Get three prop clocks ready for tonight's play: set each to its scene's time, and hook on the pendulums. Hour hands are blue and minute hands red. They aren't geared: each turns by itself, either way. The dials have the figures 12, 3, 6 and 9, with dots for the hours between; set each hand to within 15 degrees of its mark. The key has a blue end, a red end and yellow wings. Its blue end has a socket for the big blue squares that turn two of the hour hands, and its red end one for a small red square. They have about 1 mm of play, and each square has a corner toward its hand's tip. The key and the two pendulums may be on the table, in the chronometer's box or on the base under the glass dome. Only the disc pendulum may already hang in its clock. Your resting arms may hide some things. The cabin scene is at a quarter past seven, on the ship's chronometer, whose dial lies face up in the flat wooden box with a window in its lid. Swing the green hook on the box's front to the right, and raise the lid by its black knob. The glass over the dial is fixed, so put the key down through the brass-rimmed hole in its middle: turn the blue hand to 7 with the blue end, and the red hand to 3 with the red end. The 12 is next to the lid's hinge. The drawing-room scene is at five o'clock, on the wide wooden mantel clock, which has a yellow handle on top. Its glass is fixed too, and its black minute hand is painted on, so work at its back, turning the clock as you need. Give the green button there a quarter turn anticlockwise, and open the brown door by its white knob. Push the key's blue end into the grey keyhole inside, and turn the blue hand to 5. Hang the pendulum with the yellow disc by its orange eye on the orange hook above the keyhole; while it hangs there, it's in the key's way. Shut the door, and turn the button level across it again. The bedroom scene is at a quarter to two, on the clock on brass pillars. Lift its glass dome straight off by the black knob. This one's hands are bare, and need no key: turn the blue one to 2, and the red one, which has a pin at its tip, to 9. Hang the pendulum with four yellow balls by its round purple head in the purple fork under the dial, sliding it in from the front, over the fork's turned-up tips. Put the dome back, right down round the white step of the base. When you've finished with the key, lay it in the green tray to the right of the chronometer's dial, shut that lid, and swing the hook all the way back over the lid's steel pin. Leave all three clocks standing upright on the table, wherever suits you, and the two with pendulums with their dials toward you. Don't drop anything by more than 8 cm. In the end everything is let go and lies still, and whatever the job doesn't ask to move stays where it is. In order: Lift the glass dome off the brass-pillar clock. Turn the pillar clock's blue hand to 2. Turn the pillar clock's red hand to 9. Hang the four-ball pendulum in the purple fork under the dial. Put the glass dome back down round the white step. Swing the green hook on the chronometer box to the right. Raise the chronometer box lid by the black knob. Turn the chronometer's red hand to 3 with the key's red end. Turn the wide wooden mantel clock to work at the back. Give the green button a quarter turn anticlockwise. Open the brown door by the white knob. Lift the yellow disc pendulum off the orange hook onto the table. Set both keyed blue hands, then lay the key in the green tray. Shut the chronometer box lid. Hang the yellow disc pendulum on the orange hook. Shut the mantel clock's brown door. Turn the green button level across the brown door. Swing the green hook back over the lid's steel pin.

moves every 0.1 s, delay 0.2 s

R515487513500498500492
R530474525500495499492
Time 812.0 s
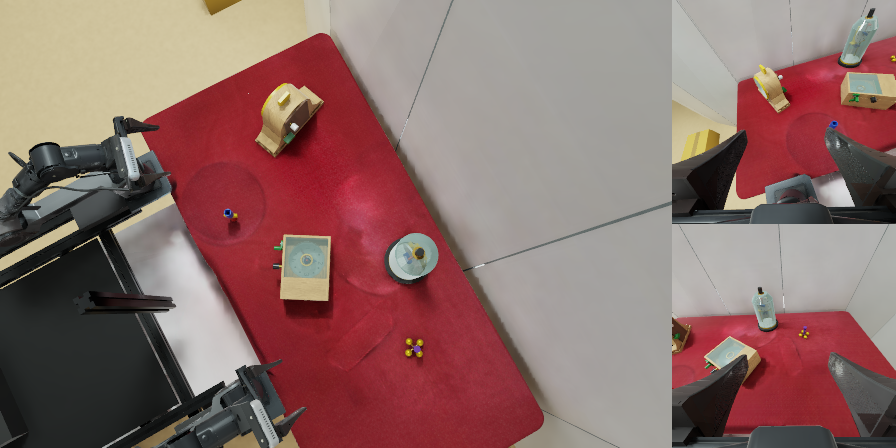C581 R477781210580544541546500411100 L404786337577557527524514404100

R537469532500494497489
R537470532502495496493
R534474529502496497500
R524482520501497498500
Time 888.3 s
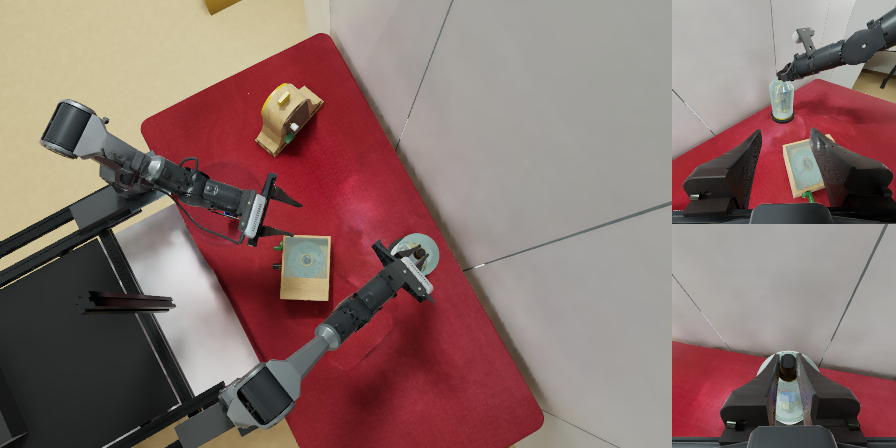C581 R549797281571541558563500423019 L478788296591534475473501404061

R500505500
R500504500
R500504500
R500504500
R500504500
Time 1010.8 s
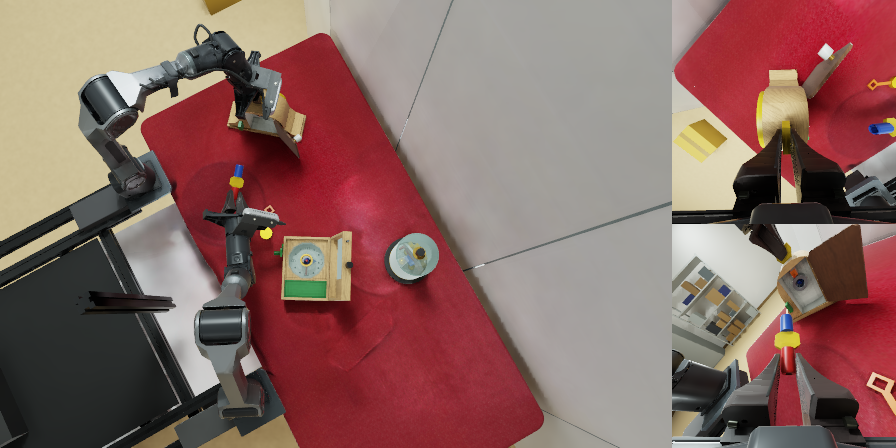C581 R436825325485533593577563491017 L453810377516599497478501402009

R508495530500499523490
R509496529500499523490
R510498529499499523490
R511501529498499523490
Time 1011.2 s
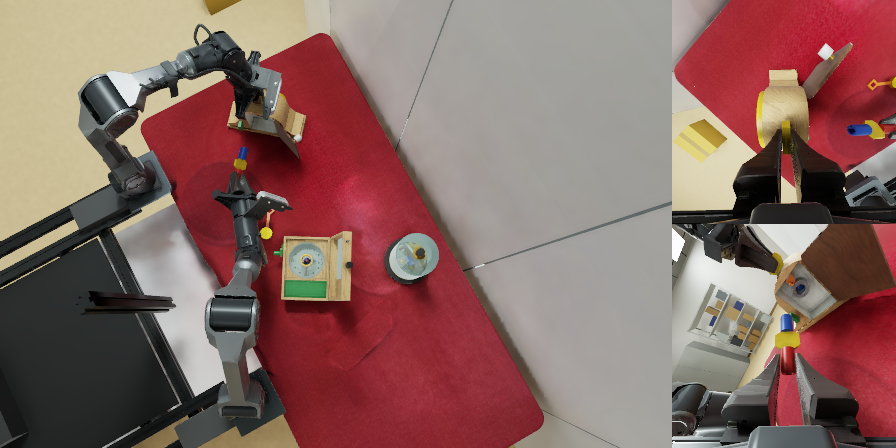C581 R438823335478527594560579491017 L453810377516599497478501402009

R511506525496499521490
R511510520495499518490
R510512515495500514490
R507510510496500510490
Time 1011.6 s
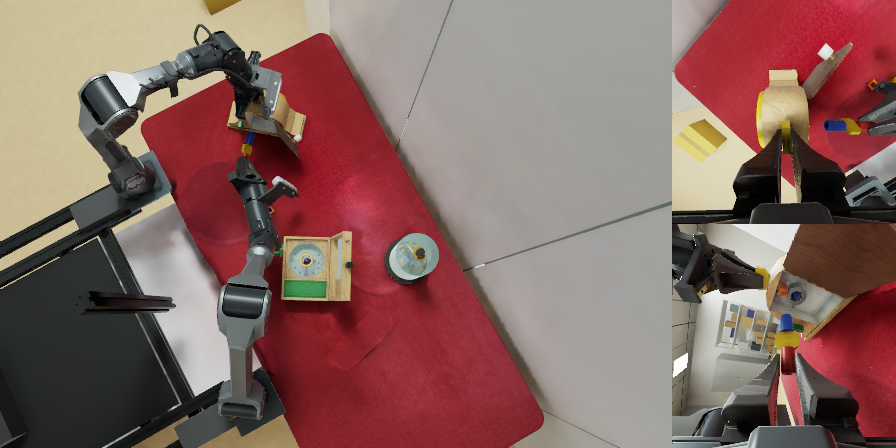C581 R442824344472523593538592489017 L453810377516599497478501402009

R505505509498500506490
R503502509499500503490
R503500510499500502490
R503499510
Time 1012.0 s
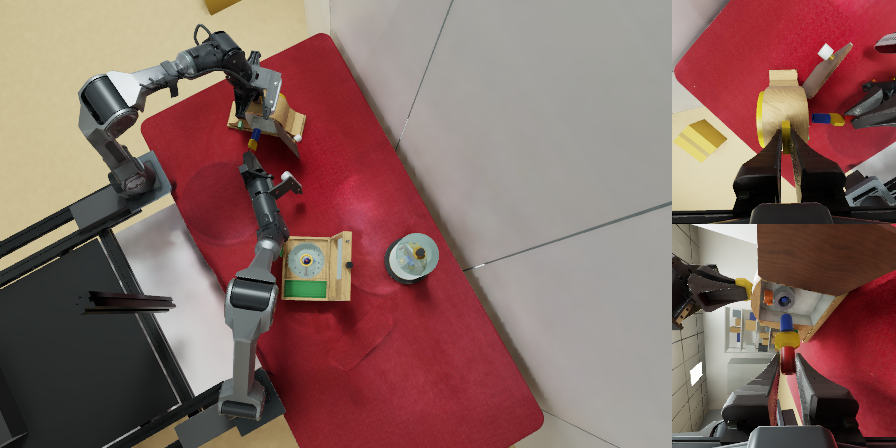C581 R444827348469523592526595485017 L453810377516599497478501402009

R503500509499500501490
R504500509499500501490
R503501507
R502501504
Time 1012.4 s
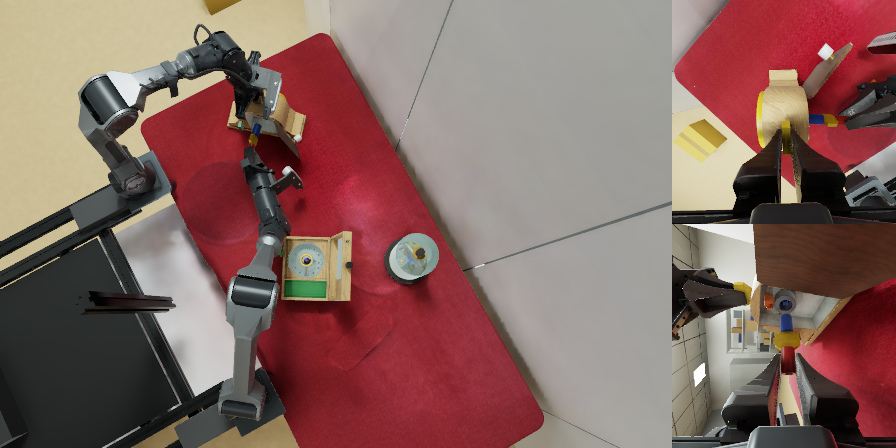C581 R445826351468523592524596485017 L453810377516599497478501402009

hold
hold
hold
R502500503
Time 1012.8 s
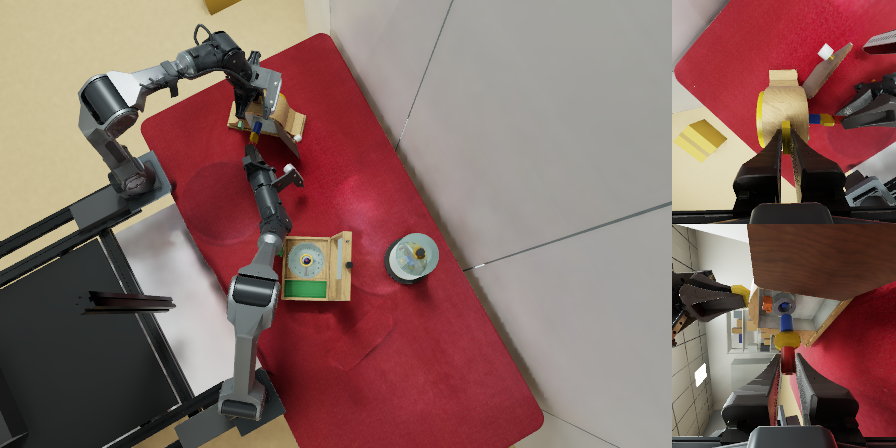C581 R445826352468523592524596484017 L453810377516599497478501402009

R502500506501500500490
R502500505
R502500506
R502500506502500500490
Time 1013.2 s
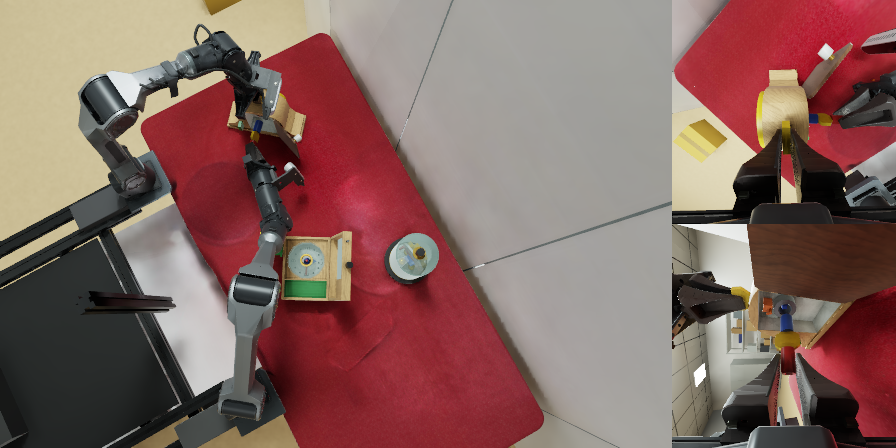C581 R446827354468523592524596485017 L453810377516599497478501402009

R502500505
R502500505
R502499506502500499490
R502498505
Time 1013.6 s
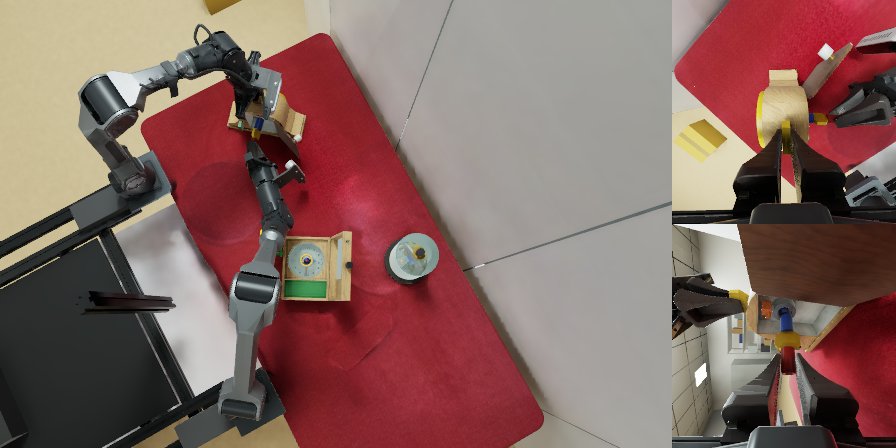C581 R446827355468522592524596485017 L453810377516599497478501402009

R501499503
hold
hold
hold
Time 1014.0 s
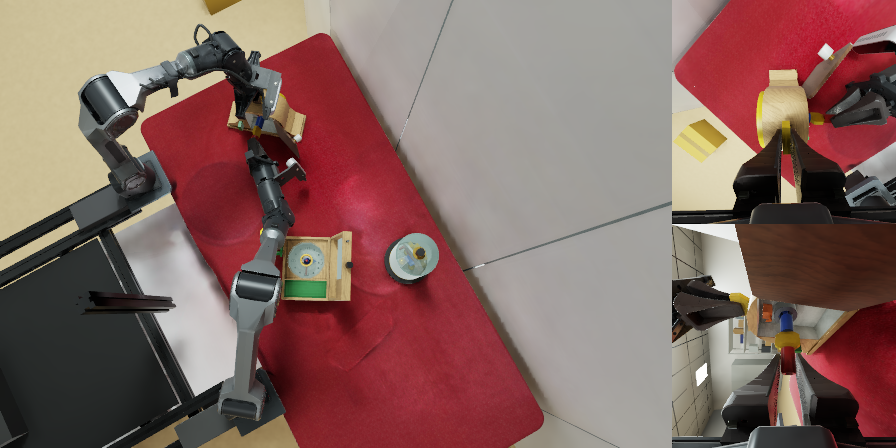C581 R447827357469521593524596487017 L453810377516599497478501402009

R500498501
R500497503
R500496504499499500490
R501496505
R501498504497499500490
R501498505497500500490
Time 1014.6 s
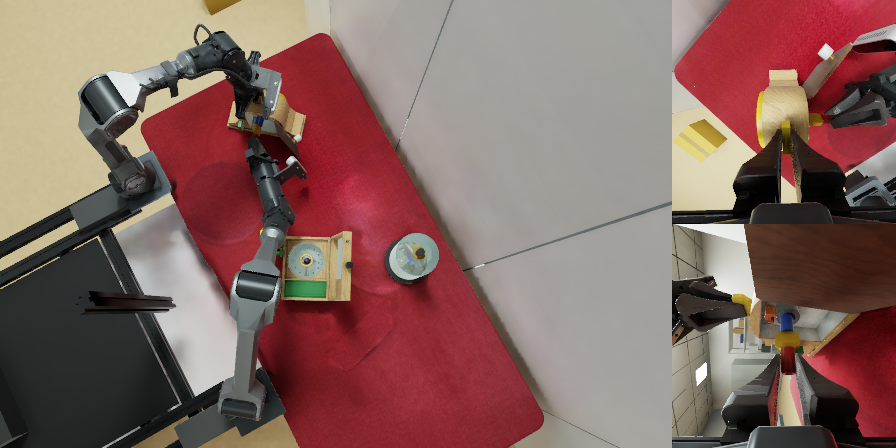C581 R447826358468521592525596487017 L453810377516599497478501402009

R501498505
R501498506
R502498507
R502499507
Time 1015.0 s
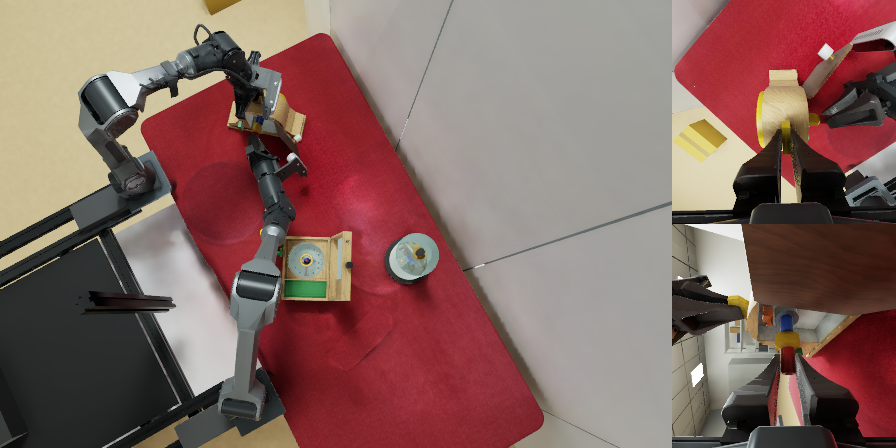C581 R447826359468524592526595484017 L453810377516599497478501402009

R502498506
R502498506
R501499504
R501498503
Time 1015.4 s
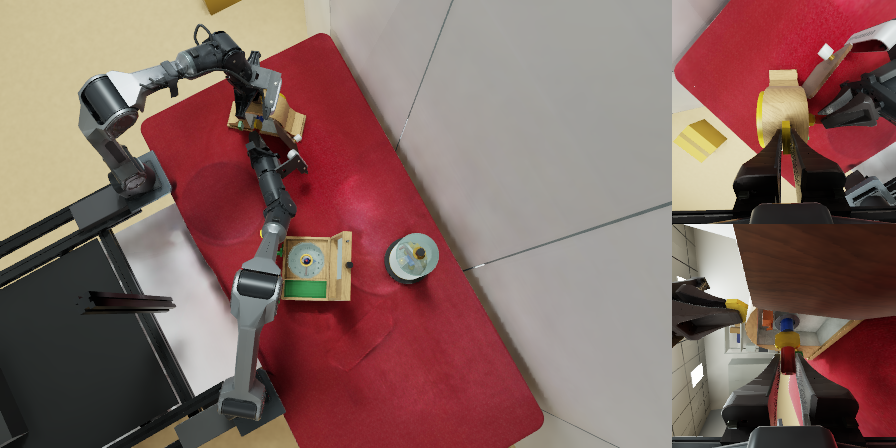C581 R448826361468524592526595484017 L453810377516599497478501402009

R500500500500500500490
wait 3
R499499501503505501507
R498499501506509503500
R499499501507513503500
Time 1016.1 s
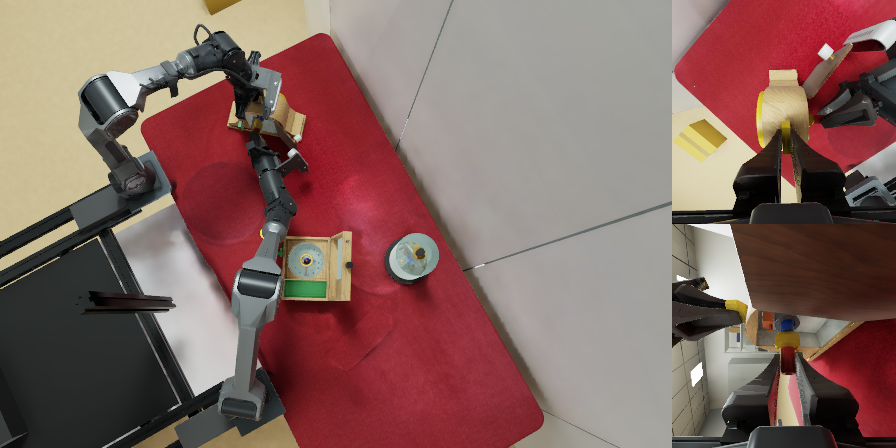C581 R448827361468524592526595484017 L453810377516599497478501402009

R502498500508516502500
R503497500507517500500
R503497500507517500500
R504496500506517499500
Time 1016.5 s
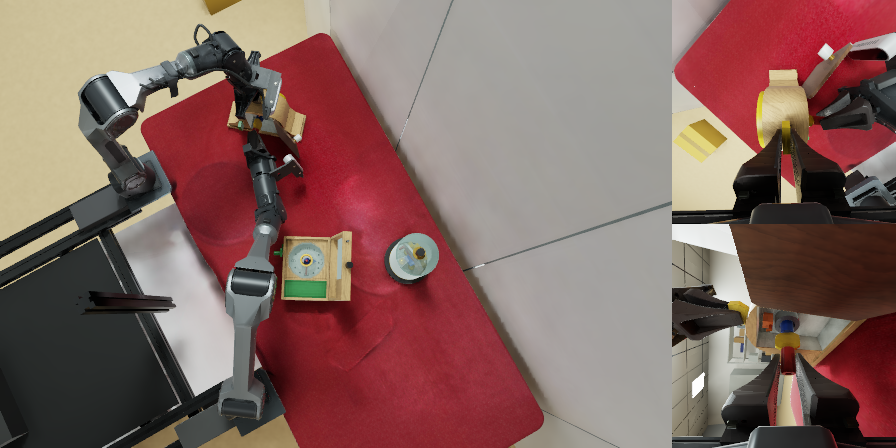C581 R447827362482517597524596488018 L453810377516599497478501402009

R504496500506517498500
R504496500505518497500
R505496500504518496500
R504496500504518496500
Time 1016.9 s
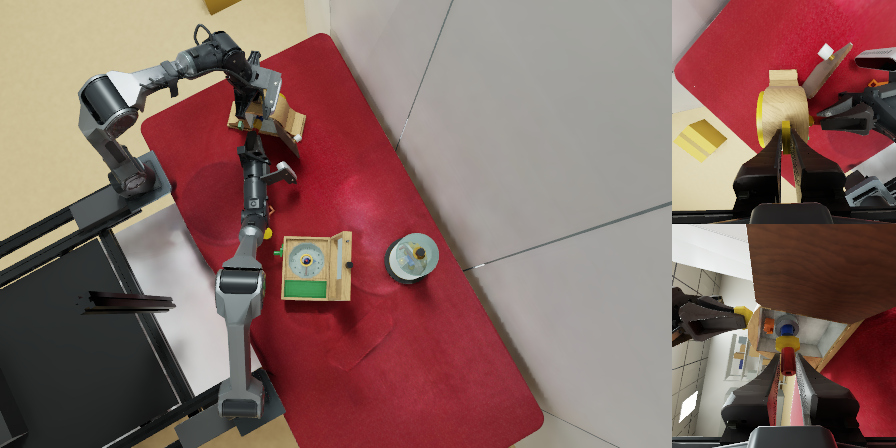C581 R447827362497513599525596488018 L453810377516599497478501402009

R505496500503517496500
R504496500503512497500
R504496500502507499500
R503497500502503500500
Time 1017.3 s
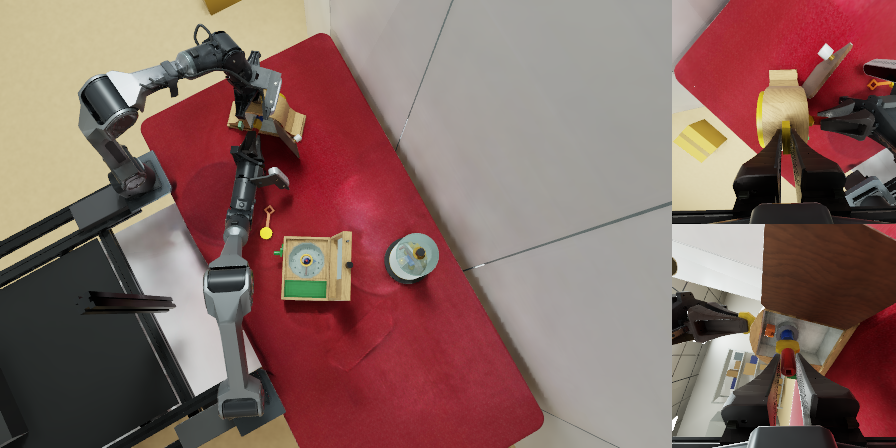C581 R448827362517510598529595485018 L453810377516599497478501402009

R502497500
R502497500
R502497500
R502497500
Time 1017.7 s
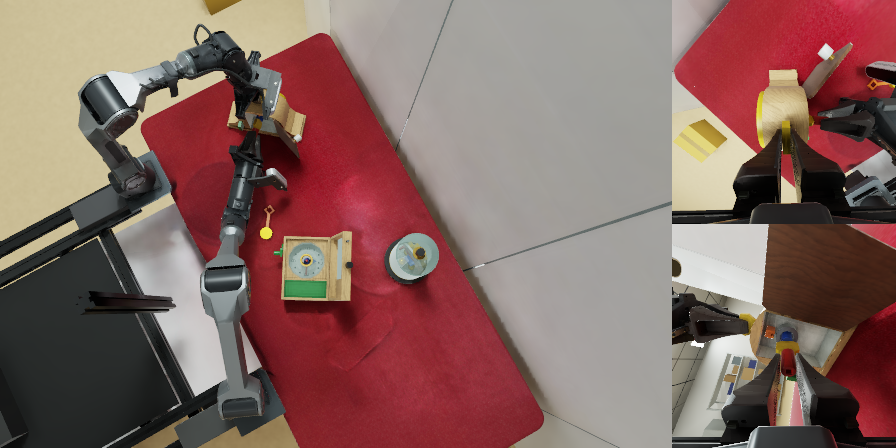C581 R448827362518510598529595485018 L453810377516599497478501402009

R502497501
R501497500
R501497500
R500497501
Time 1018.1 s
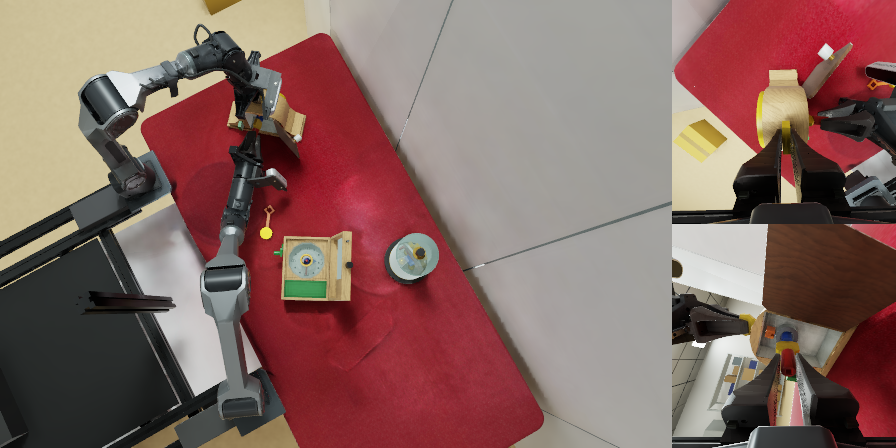C581 R448827362519509598529595486018 L453810377516599497478501402009

R500497501
R500497500
R500497500
R500498500
R500498500
R500498500
R500498500
R500498500
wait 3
R503497500499500495500
R506496500498500490500
R507496500498500489500
R507497500494499470500
R506497500490499451500
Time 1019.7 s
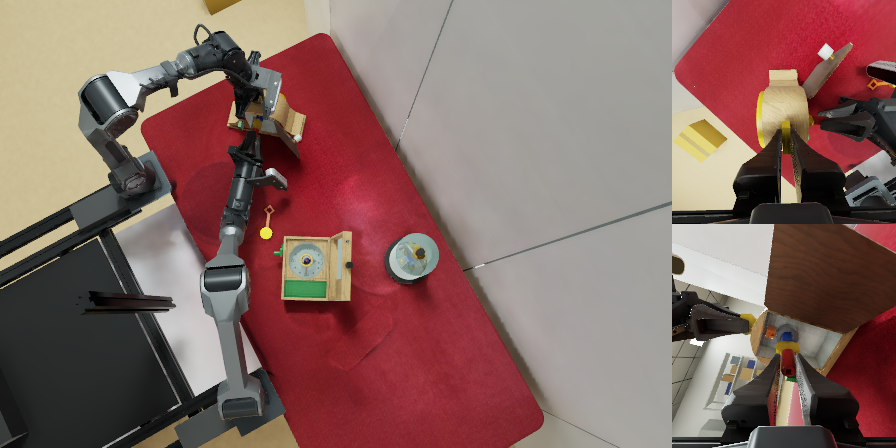C581 R448827362519509598533593485018 L453810377516599497478501402009

R506497500487498437500
R506496500487497432500
R505496500487497431500
R505495500487497431500
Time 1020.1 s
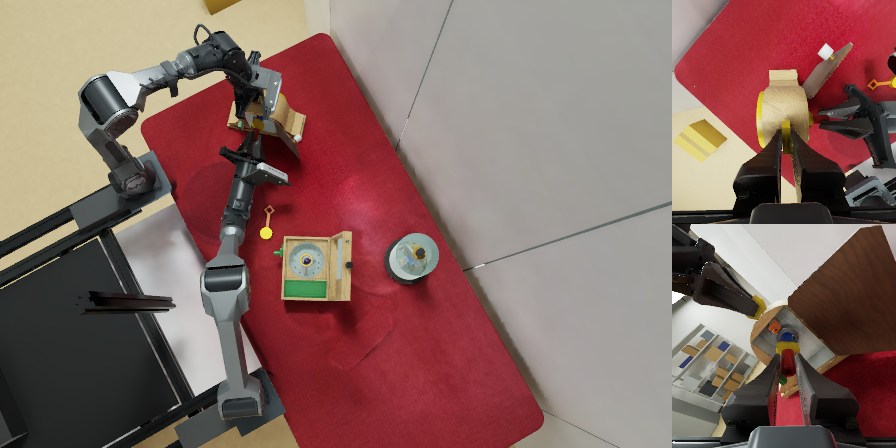C581 R448827361520509598575563479018 L453810377516599497478501402009

R504495500487497430500
R503494500487497430500
R502494501491498452500
R501495501496498475500
